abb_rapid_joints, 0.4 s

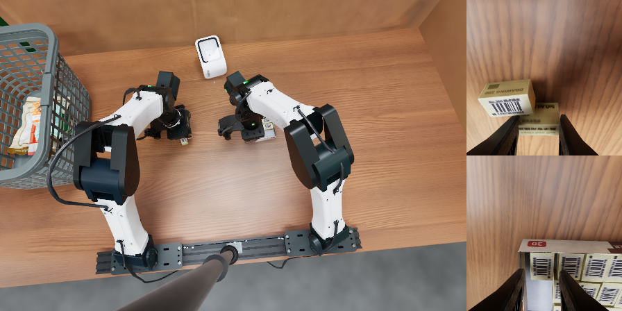R joints 26 122 88 -60 1 -70, 352 -86 38, -2 -3 -100, 99 11 -2, 27. L joints -12 121 82 -47 13 -108, 386 119 26, 2 -25 -97, 100 8 0, 31. Camera 20 -10 824, 32 -2 -95, -9 -100 -1
T_ROB_R: MoveAbsJ [25.9,122.1,88.4,-60.2,0.6,-70.2], vmax, fine, tool0;
T_ROB_R: g_MoveTo 27.5;
T_ROB_L: MoveAbsJ [-12.2,121.5,82.5,-47.0,13.2,-108.4], vmax, fine, tool0;
T_ROB_L: g_MoveTo 30.7;

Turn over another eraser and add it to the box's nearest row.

T_ROB_R: MoveAbsJ [25.7,118.8,91.2,-62.6,0.5,-70.3], vmax, fine, tool0;
T_ROB_R: g_MoveTo 26.9;
T_ROB_L: MoveAbsJ [-11.3,118.2,85.1,-50.3,13.1,-108.8], vmax, fine, tool0;
T_ROB_L: g_MoveTo 24.2;
